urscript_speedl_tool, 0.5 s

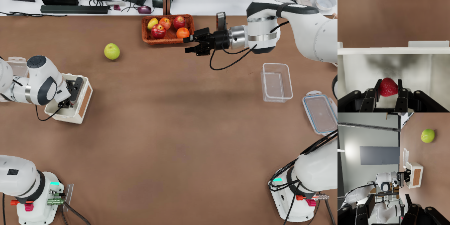R 73 810 661, -98 17 -5, 17 99 1, 60. L -478 1108 550, 0 100 0, -18 0 -98, 33. Camera 1145, 0 91 41, 100 0 0

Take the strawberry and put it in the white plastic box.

speedl(in_tool([0.000, 0.000, 0.000, 0.00, 0.00, 0.00]), a=5) # right
rq_move(82) # right
speedl(in_tool([0.000, -0.001, 0.001, 0.00, 0.00, 0.00]), a=5) # left
rq_move(255) # left
